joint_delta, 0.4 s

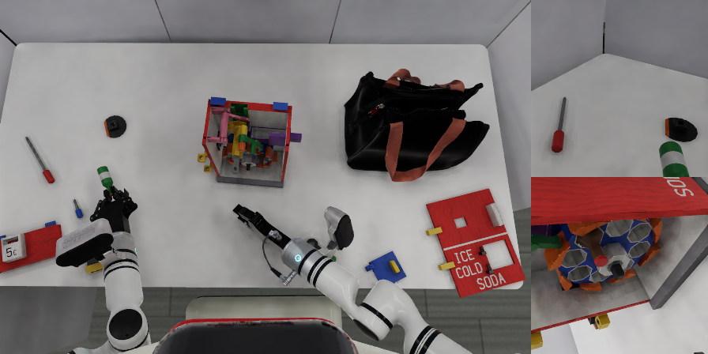R joints -5 112 -148 -78 16 -6 93, 278 38 60, 57 70 -43, -35 -27 -90, 23. L joints 12 -108 150 91 -121 65 66, 323 312 67, 79 35 -50, 44 -89 6, 10. Camera 147 -11 866, 25 0 -97, -1 -100 0

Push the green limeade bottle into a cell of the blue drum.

R502511499497506526504501 L580546591591587498449490
